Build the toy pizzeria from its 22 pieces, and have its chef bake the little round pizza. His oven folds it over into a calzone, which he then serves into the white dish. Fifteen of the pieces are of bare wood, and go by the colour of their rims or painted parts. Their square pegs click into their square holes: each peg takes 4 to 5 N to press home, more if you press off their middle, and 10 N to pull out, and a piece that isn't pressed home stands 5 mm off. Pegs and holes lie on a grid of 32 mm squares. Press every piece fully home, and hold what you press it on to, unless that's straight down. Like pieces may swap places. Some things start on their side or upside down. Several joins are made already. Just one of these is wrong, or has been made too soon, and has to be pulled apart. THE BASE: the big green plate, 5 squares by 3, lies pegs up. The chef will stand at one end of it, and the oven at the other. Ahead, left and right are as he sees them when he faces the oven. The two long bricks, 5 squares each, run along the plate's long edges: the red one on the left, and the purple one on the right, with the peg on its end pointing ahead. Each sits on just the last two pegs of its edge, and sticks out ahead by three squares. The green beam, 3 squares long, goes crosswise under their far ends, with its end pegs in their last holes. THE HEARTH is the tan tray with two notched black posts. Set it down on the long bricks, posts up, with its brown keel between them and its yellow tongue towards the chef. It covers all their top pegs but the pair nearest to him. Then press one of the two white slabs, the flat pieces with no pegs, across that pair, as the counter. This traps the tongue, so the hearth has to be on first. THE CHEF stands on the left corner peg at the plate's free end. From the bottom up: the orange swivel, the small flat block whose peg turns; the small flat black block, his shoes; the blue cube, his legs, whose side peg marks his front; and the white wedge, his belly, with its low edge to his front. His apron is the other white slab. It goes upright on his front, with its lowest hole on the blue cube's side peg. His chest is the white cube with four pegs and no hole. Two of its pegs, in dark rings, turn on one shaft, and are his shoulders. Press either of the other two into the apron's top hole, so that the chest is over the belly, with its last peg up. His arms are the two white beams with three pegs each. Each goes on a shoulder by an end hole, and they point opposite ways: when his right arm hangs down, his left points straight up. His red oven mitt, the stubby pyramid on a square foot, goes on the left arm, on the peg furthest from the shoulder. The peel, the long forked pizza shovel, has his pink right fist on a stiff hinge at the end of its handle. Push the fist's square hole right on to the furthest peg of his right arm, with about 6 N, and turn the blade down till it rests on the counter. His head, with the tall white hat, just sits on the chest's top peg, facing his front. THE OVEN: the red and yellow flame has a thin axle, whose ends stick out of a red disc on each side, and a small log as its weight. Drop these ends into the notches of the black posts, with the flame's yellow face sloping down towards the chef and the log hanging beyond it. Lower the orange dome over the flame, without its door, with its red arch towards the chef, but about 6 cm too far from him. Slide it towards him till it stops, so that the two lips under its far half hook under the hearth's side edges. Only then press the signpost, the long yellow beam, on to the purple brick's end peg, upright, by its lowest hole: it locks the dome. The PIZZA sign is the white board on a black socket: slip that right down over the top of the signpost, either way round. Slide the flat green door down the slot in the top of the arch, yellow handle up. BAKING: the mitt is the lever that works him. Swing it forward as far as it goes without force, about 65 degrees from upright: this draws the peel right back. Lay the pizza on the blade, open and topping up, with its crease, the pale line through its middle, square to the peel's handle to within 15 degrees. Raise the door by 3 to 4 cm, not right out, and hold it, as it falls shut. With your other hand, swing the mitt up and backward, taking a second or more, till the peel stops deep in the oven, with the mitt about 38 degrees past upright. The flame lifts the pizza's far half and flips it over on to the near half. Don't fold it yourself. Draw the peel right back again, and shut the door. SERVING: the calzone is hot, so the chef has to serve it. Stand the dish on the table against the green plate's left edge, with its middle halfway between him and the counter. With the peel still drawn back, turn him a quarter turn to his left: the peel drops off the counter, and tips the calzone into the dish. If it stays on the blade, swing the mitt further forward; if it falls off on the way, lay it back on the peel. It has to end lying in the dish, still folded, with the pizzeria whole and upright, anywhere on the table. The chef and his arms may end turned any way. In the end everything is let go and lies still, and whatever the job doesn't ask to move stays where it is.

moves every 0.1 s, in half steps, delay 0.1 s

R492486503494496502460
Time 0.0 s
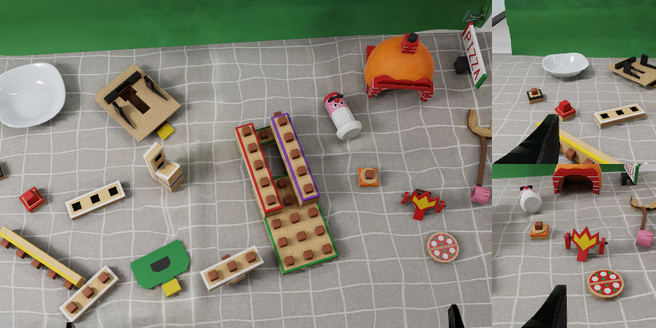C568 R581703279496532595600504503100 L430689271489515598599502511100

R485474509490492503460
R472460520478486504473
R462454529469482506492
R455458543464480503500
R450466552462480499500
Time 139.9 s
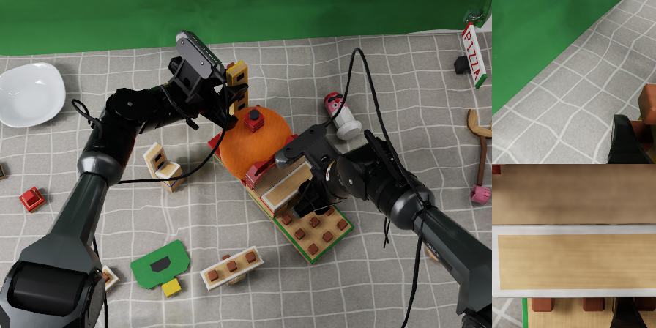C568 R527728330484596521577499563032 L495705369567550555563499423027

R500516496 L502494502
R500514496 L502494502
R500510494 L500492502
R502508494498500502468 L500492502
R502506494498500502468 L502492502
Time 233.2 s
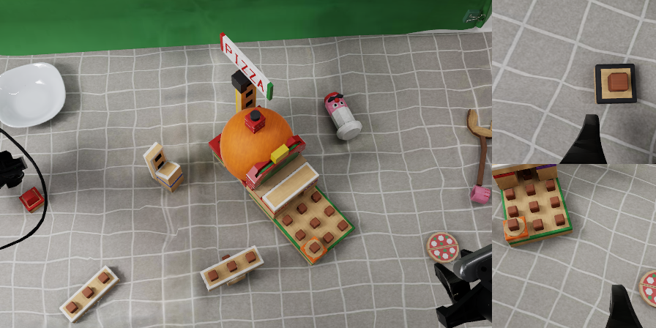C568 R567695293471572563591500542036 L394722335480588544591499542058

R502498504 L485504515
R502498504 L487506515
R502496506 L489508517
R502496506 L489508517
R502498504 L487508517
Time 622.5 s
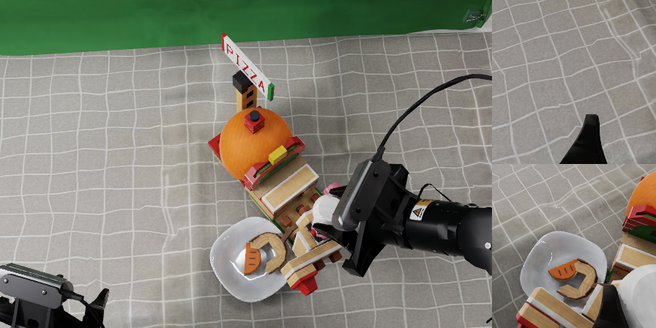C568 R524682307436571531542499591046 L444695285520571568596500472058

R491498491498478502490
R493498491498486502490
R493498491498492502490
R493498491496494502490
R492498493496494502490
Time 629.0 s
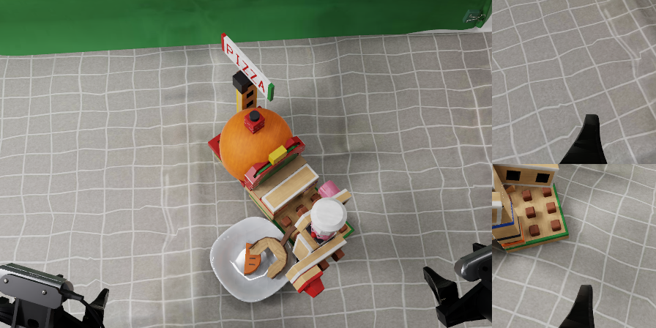C568 R567694293471571565592500540072 L444695285519571568596500472058

hold
hold
hold
hold
hold
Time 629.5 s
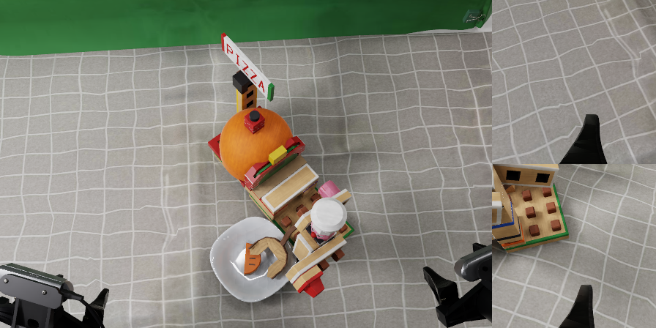C568 R567694293471571565592500540072 L444695285519571568596500472058

done
